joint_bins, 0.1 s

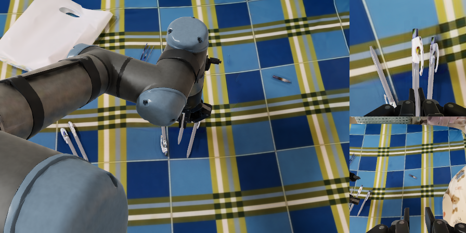R joints -71 -53 -109 -78 82 16, 378 -357 432, 51 2 -86, 1 -100 -2, 24. L joints -116 -114 -104 -53 90 -10, 467 -68 37, 0 0 -100, -28 -96 0, 7. Camera 2 -2 844, 51 -5 -86, -9 -100 1

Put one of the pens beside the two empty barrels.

128 128 128 128 128 128 70 137 128 128 125 121 137 0
